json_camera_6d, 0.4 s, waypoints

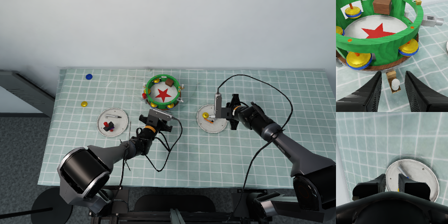R 264 -6 820, -1 -8 100, -3 100 8, 22. L -29 12 835, 31 -48 82, 93 35 -15, 33. Camera 851, 0 -39 -92
{"right": {"position": [0.264, -0.006, 0.820], "rotation": [0.999, 0.033, 0.010, -0.033, 0.997, 0.075], "gripper": 0.022}, "left": {"position": [-0.029, 0.012, 0.835], "rotation": [0.210, -0.803, -0.557, 0.926, 0.346, -0.149], "gripper": 0.033}}

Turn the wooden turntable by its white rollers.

{"right": {"position": [0.261, -0.006, 0.840], "rotation": [0.950, -0.296, -0.102, 0.289, 0.954, -0.073], "gripper": 0.022}, "left": {"position": [-0.030, 0.015, 0.838], "rotation": [0.221, -0.804, -0.552, 0.922, 0.357, -0.150], "gripper": 0.032}}
